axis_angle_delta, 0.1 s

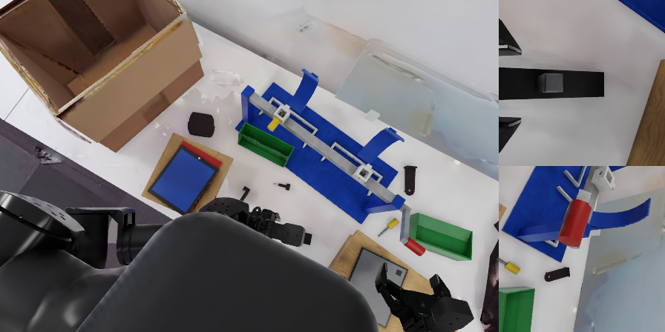R 260 -333 208, 78 23 -58, 27 -96 -2, 107. L 189 -41 31, 10 -39 -91, -97 -26 0, 63. Camera 159 20 966, 17 9 -98, 47 -88 0

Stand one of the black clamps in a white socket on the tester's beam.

left position: 0.1 -0.2 0.0; rotation: -0.56 -0.66 0.50 0.2; gripper: 5.8
